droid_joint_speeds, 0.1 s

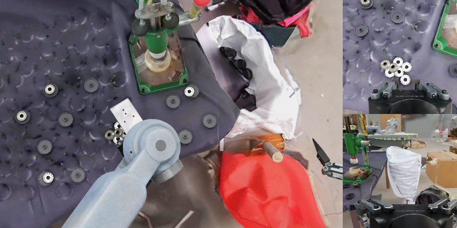R joints -99 80 34 128 9 -14 -5, 412 -210 110, 95 14 -29, 15 -99 0, 103. L joints -5 -48 52 -93 -138 19 -73, 541 186 17, 29 7 -96, 26 -97 0, 28. Camera 291 183 1215, 22 -7 -97, -31 -95 0

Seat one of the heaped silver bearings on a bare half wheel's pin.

[0.00, 0.00, 0.00, 0.00, 0.00, 0.00, 0.00, 0.00, -0.03, 0.00, 0.07, 0.00, 0.00, -0.04, 0.05, 0.72]
